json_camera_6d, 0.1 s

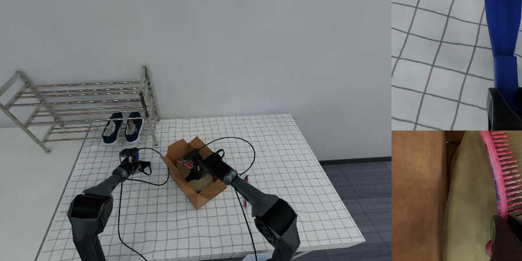R 0 194 864, -26 37 89, 79 -45 42, 10. L -303 194 985, -17 24 96, 94 -24 22, 20. Camera 926, 1 -67 -74
{"right": {"position": [0.000, 0.194, 0.864], "rotation": [-0.559, -0.811, 0.171, 0.787, -0.454, 0.418], "gripper": 0.010}, "left": {"position": [-0.303, 0.194, 0.985], "rotation": [-0.282, -0.941, 0.185, 0.945, -0.239, 0.224], "gripper": 0.020}}

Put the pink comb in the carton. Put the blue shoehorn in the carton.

{"right": {"position": [-0.007, 0.188, 0.870], "rotation": [-0.561, -0.809, 0.175, 0.787, -0.455, 0.418], "gripper": 0.000}, "left": {"position": [-0.303, 0.194, 0.985], "rotation": [-0.281, -0.942, 0.185, 0.945, -0.238, 0.225], "gripper": 0.000}}
